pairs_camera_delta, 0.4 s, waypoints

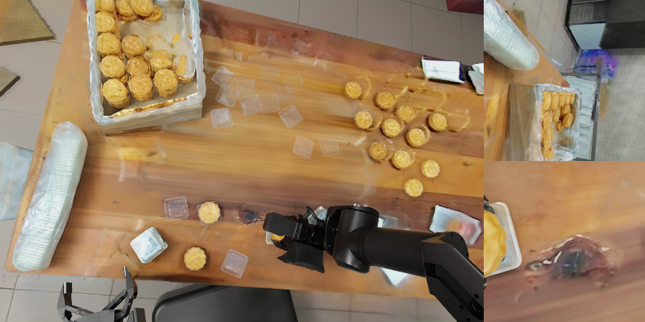R 116 213 916, -38 13 92, 30 -92 25, 56. L -303 224 638, -27 -88 39, 96 -20 21, 105. Camera 948, 19 -20 -96

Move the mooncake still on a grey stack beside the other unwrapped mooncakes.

R: position x=+2 y=-1 z=-8 rotation rx=+0.1 ry=+0.2 rz=+0.1 grip=-5
